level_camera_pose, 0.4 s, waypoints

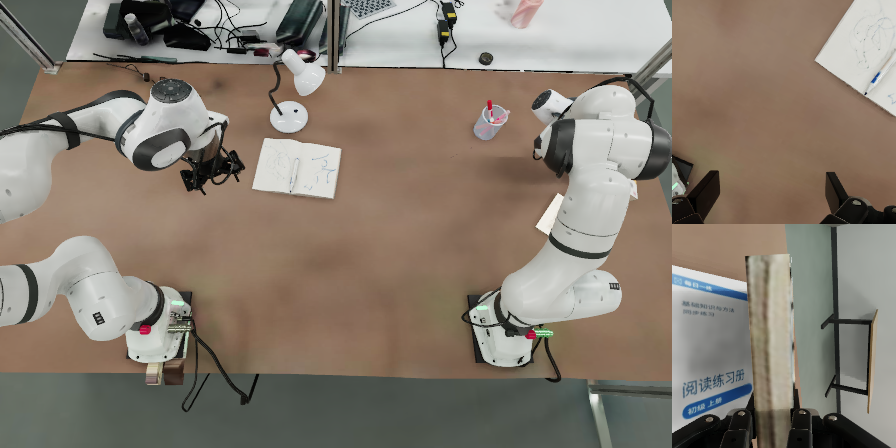R 924 1086 688, 84 49 -22, 48 -87 -9, 28. L -291 916 472, 2 100 -3, 90 0 44, 89. Camera 1216, 2 93 37, 100 -2 0
R731772422584549478548413491028 L427729368502600497590500544089

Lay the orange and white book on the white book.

R732778423584549478547413487042
